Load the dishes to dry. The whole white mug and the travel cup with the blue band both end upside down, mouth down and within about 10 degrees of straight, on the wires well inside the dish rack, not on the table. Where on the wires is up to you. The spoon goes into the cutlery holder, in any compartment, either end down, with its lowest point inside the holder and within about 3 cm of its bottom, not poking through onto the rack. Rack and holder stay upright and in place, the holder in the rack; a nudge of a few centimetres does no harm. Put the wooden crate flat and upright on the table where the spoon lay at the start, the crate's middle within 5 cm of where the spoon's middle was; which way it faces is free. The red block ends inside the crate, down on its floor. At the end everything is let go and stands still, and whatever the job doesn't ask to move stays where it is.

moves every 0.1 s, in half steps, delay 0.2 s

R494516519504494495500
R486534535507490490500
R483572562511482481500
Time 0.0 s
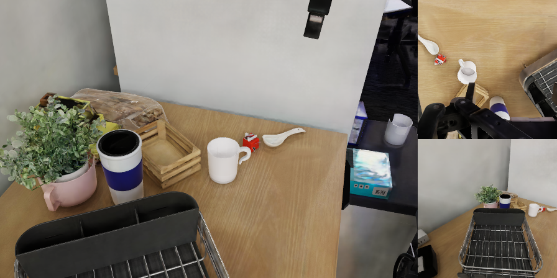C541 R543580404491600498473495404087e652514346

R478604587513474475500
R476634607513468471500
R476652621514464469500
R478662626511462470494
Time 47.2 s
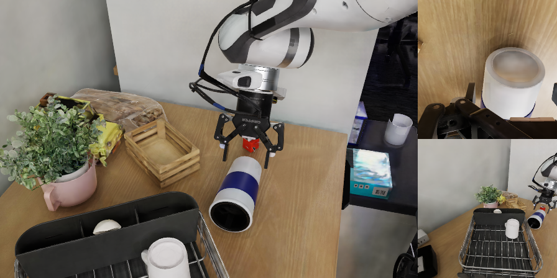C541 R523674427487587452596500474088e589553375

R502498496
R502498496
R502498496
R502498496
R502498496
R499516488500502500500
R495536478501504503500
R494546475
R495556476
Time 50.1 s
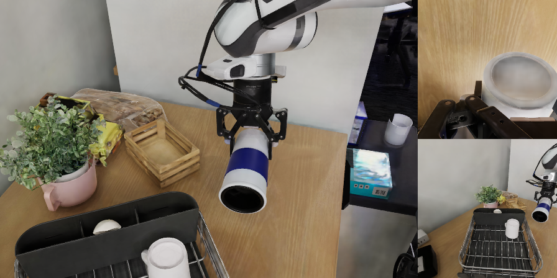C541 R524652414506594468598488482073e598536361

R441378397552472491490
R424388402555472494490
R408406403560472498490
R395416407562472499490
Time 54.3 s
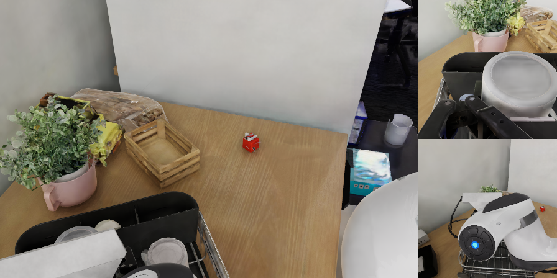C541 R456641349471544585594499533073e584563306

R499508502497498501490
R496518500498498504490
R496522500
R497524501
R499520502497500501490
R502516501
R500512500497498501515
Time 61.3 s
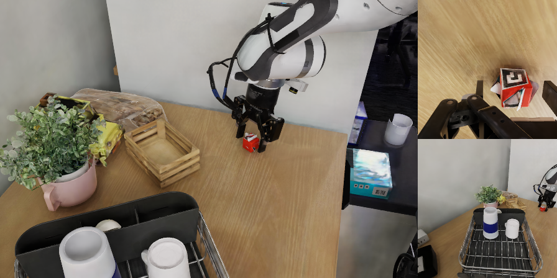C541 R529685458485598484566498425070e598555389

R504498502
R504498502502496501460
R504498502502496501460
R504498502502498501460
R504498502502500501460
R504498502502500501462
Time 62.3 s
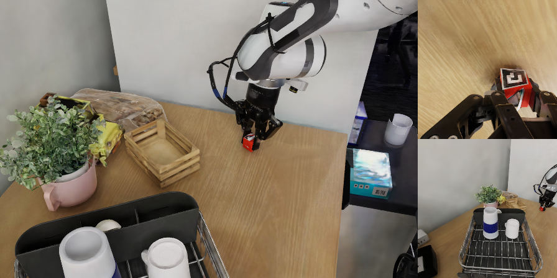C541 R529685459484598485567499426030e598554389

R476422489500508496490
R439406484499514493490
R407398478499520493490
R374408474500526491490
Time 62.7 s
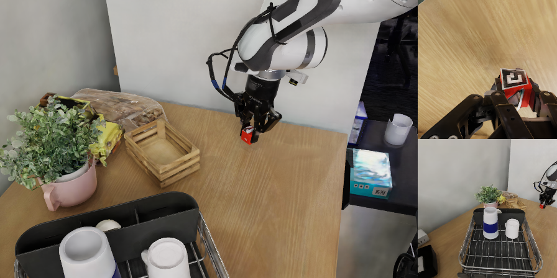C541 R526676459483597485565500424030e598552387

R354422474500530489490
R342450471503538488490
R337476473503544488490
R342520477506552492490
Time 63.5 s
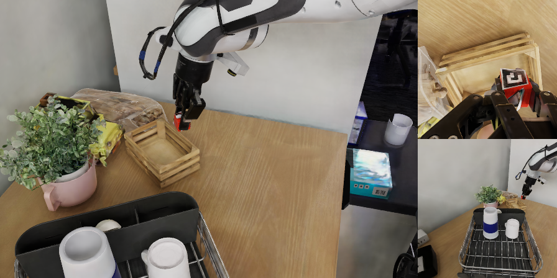C541 R483662446477597491529498404030e586562379

R453592501504528500490
R471572507504516502490
R482556510502508501490
R494538504
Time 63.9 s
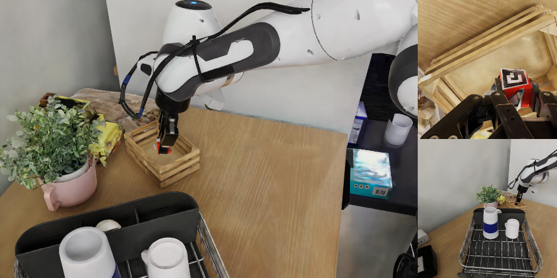C541 R476677444477597496514500401030e580574377

R500530500500504496490
R500518500
R498512499
R497510501
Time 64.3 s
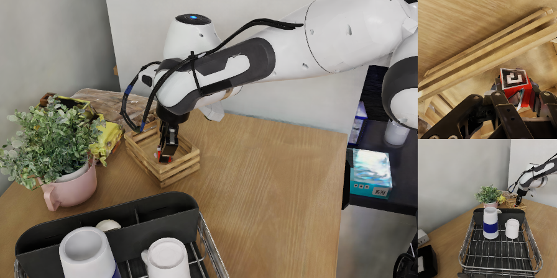C541 R476681444478597496514500401030e579576378

R496508500
R496508500
R497508501
R496508500
R497506501
R497504501
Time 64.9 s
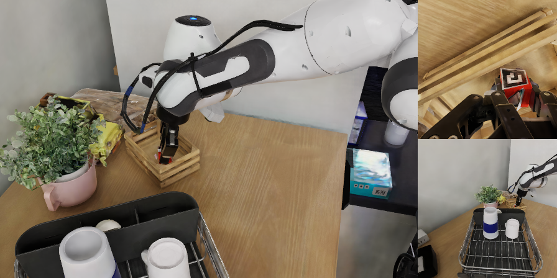C541 R476682444478597496513499401030e579577378

hold
hold
hold
hold
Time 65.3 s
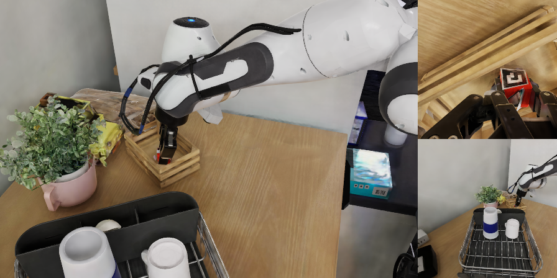C541 R476682444478598496512499401030e579578378

hold
hold
hold
hold
hold
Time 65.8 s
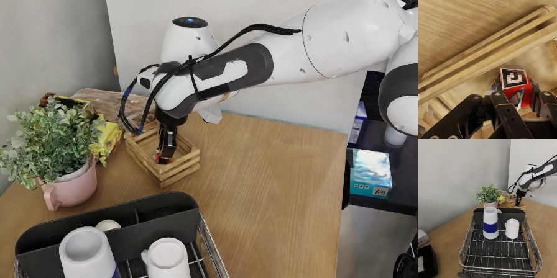C541 R476682444479598497512499401030e579579378

R497508503501500503490
R491514505
R497512503
R502508501499500502490
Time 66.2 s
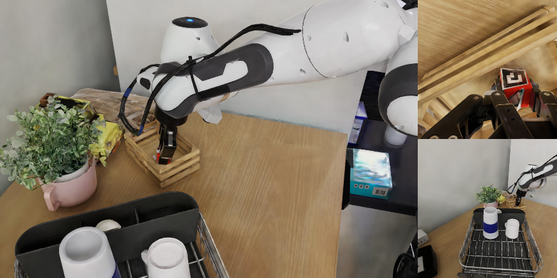C541 R476682444479598497512500401030e579579378

R499504502499500502526
R499500502499500502526
R499500502499500502526
R499500502499500502518
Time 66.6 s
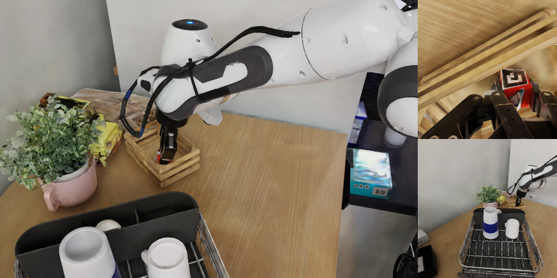C541 R476683444479598497512499401044e579579378

R507490499499500502506
R515480496500500500500
R520468496
R525454494
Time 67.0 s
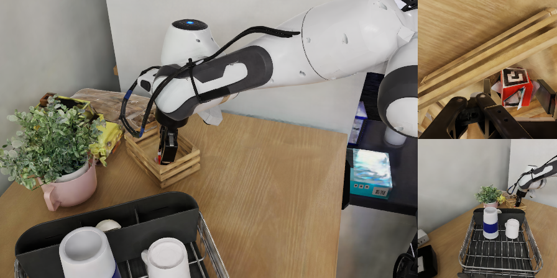C541 R476683444479598497512499401056e579578378

R528444491499496497500
R532440488500494496500
R530440483501482492500
R528442482505470489500
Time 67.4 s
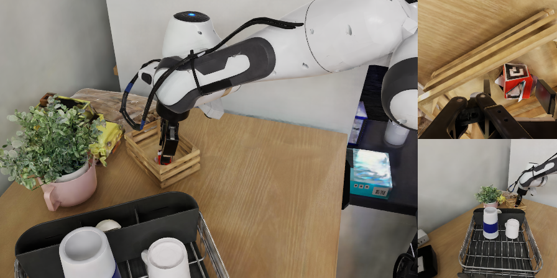C541 R478676445480598498513500401056e580574377

R539442467507452484495
R548442456509438480495
R560452439506432476488
R566462427504432476493
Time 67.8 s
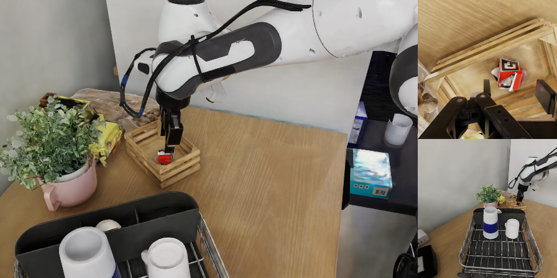C541 R481669443489599499534503406051e581568375

R553486427503444479493
R537504433500458485500
R526510452500472491500
R519508471498484495500
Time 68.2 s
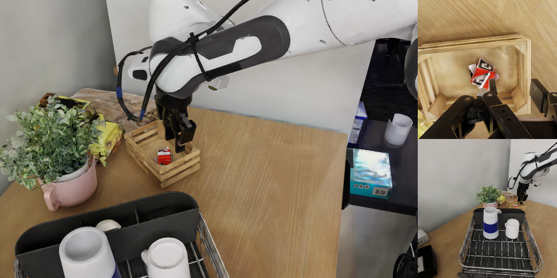C541 R485667434499600500557501418044e581564371

R518502484498490499500
R517496492498492499500
R515494491497492501500
R513494491497494501500
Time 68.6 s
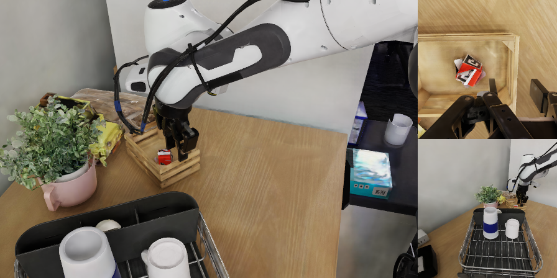C541 R486668433500600500559500420044e581563370

R511494490
R506494492
R501496492
R496500494
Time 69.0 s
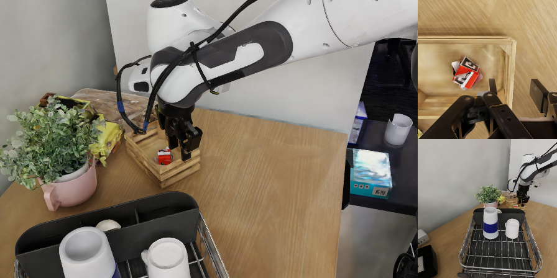C541 R488667432501600500561499421044e582561370

R495502496
R495504498
R496504500
R496502500
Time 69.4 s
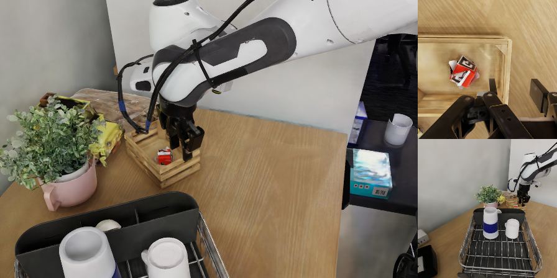C541 R488667431500600500562499421044e582560369

R497500503
R497500503
R497500503
R497500503
R497500503
R497502501
R497500501
R497500501
R491520505
R487538509498502504500
R486550511
R488560512
R489556510
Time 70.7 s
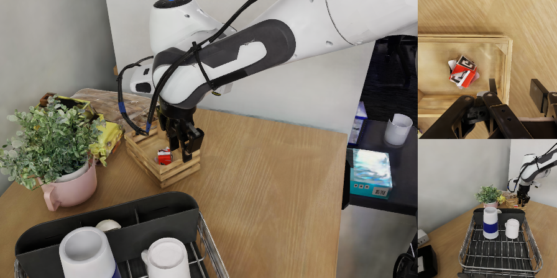C541 R488670432500600500561500421044e581562370

R488550508
R489538506501498503500
R489532504
R494518499500498500500
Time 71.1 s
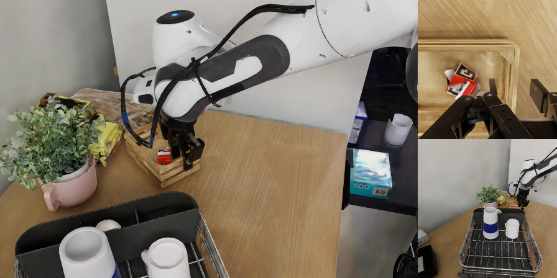C541 R488677433499600500561500421044e580565370

R502510496
R502504496
R499504497
R500504496
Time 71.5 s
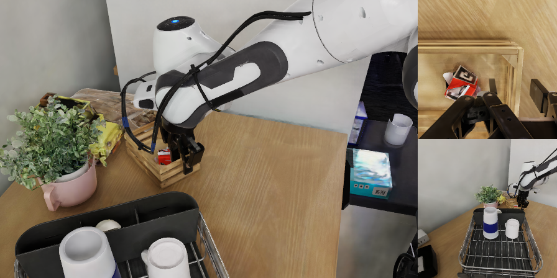C541 R488678433499600500561501421044e580566371

R500504496
R501504498498498499460
R501504498498498499460
R501502498498498499460
R501502498498498499473
R501502498498500499488
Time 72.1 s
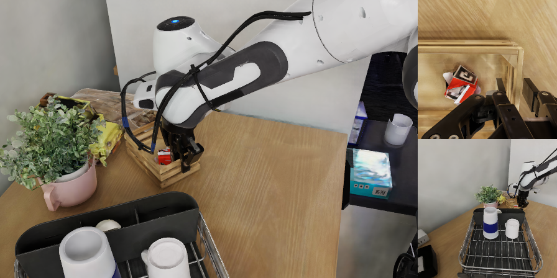C541 R488678433499600500561501421009e580566371

R501502498498500499494
R509488491497500497494
R516472485498502495494
R523460482496496494494
R528450482494490493494
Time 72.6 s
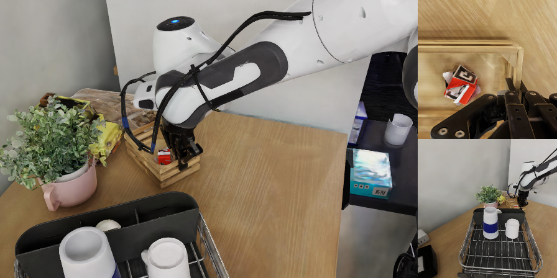C541 R488678432500600500561500421006e580565370

R557440491491480491494
R587436497487472490494
R631438526490468489494
R667440549492466490494
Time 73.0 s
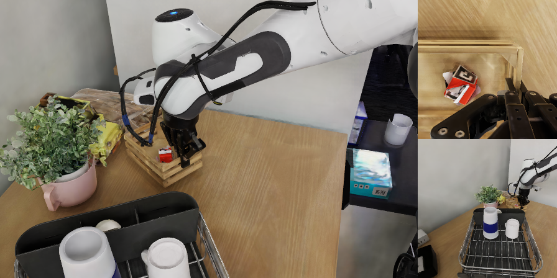C541 R492673431503600496568495426006e582561371

R690452566494468493494
R702460572498470495494
R704472568503472499494
R700482562505472502494
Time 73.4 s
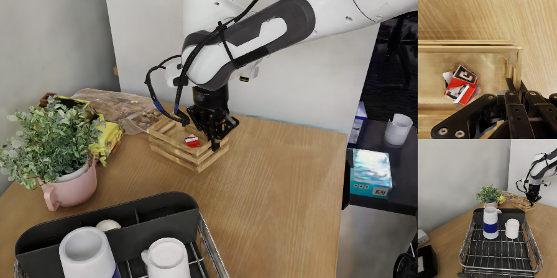C541 R517667443506599491579490440006e592550375

R697492549506472505494
R696498542507472508494
R685502533509474509494
R674504523510474511494
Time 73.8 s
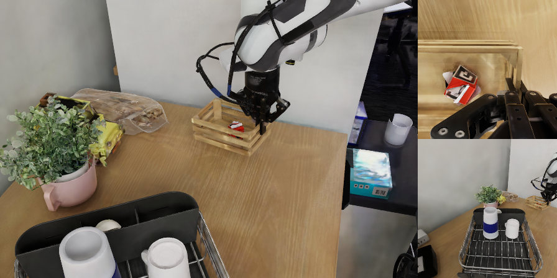C541 R541668453504600493586493450006e601541377

R642506511511478509494
R613508503509480509494
R565520501506488505494e538482508
R529532504505492504494e516502518
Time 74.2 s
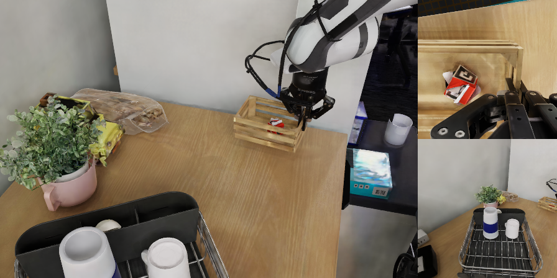C541 R564671459501600497592498460006e610535380

R511528500504496502494
R507524499503498497494
R507516499
R504508500
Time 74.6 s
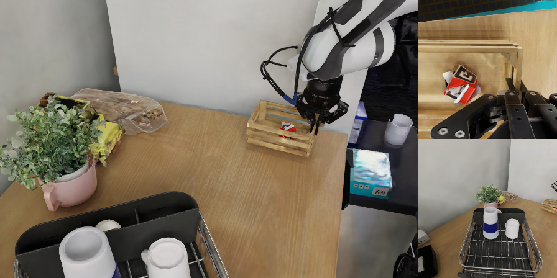C541 R568676459499600498593500462006e612535381

R504502502
R503500503
R503500503
R503500503
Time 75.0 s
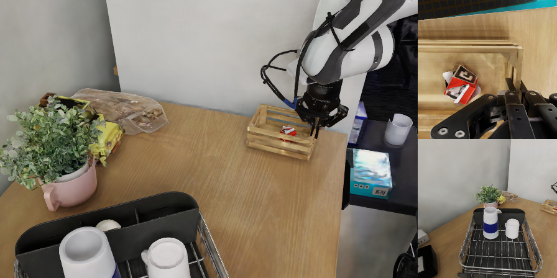C541 R568676459500600498593499462006e612536382

R504500502
R504500500
R505500498
hold
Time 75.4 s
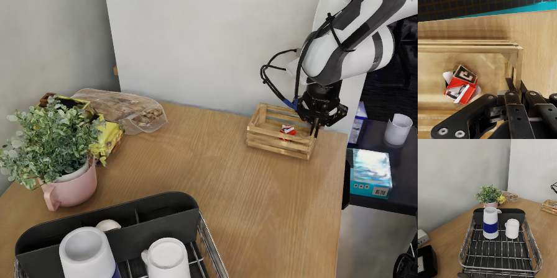C541 R568676459500600499593500463006e612536382

hold
hold
hold
hold
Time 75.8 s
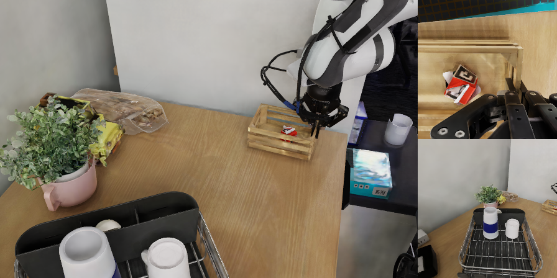C541 R569677459501600499593499463006e612536382

R497506503501500503494
R493516506
R497512503
R501508498
R503506499497502501527
R503504499497502501526
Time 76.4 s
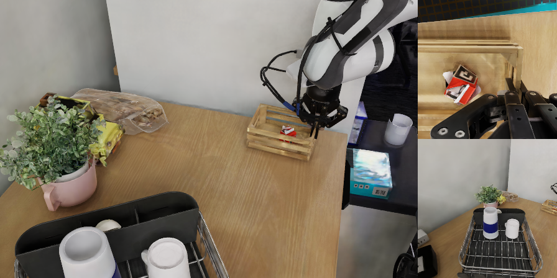C541 R568677459500600500593500463006e612536382

R502502501497502501526
R502502501497502501515
R507480494498502499500
R511458490497502497500
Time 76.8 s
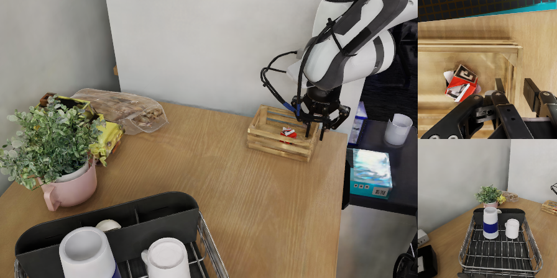C541 R568678459500600500593500463032e612535382

R511426490
R513396486
R504382491497500501500
R500380496
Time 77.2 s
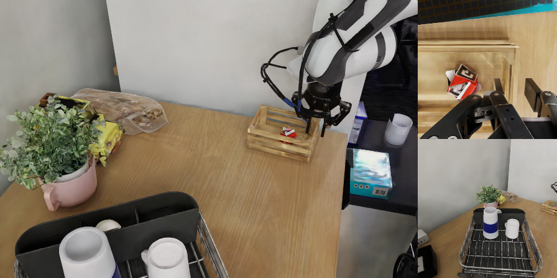C541 R569672460501600500592499462032e614533379

R502416495
R505454494
R506484492
R506502492
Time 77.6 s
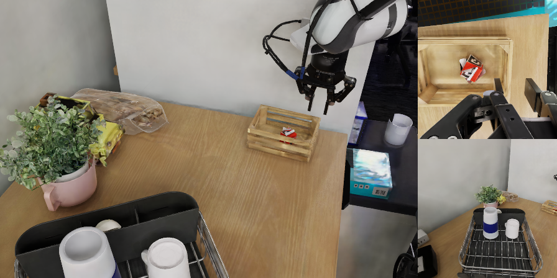C541 R568656460499600501592502461032e619527375

R508504493
R507502494
R504500495
hold
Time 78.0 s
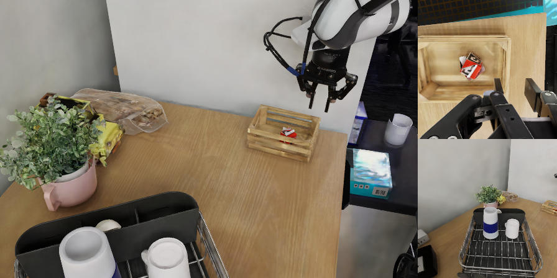C541 R568657459500600500592500462032e620527374

hold
hold
hold
hold
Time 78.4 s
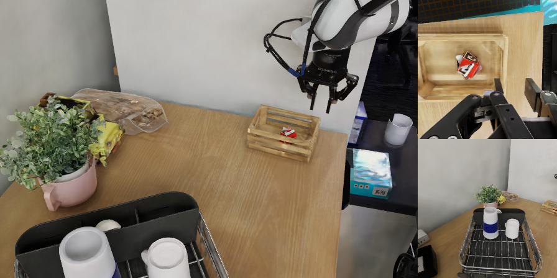C541 R569657459500600499592499462032e620527374

hold
hold
hold
hold
